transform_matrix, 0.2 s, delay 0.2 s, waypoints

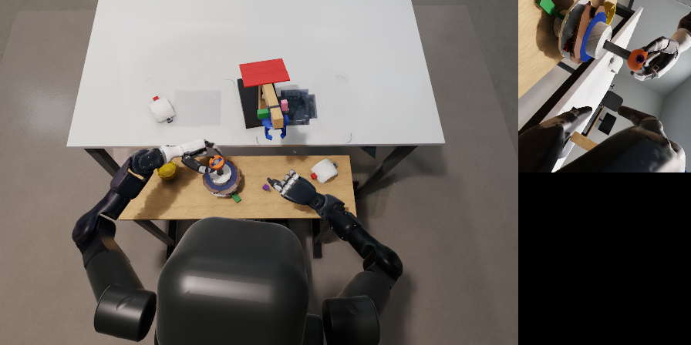R 390 -63 89, 56 79 -24, -23 43 87, 26, tips -1 90 168, 6 138 173, -6 102 117, -26 105 118, -44 107 116. L 435 108 102, -28 -81 -52, 94 -33 0, 46, tips -6 74 182, -5 140 187, 9 98 122, 27 101 123, 45 104 119. Camera 12 -37 1085, 37 1 -93, 4 -100 0
right matrix: -0.797 -0.232 0.557 0.390 0.430 0.428 0.795 -0.063 -0.423 0.873 -0.241 0.089; gripper: 0.026; thumb: -0.001 0.090 0.168; index: 0.006 0.138 0.173; middle: -0.006 0.102 0.117; ring: -0.026 0.105 0.118; little: -0.044 0.107 0.116
left matrix: 0.172 0.945 -0.278 0.435 0.487 -0.327 -0.810 0.108 -0.856 0.004 -0.516 0.102; gripper: 0.046; thumb: -0.006 0.074 0.182; index: -0.005 0.140 0.187; middle: 0.009 0.098 0.122; ring: 0.027 0.101 0.123; little: 0.045 0.104 0.119

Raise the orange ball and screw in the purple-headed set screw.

right matrix: -0.762 -0.324 0.561 0.387 0.341 0.536 0.772 -0.070 -0.551 0.780 -0.298 0.078; gripper: 0.032
left matrix: 0.176 0.944 -0.279 0.435 0.484 -0.330 -0.811 0.108 -0.858 0.007 -0.514 0.101; gripper: 0.030; thumb: -0.006 0.072 0.182
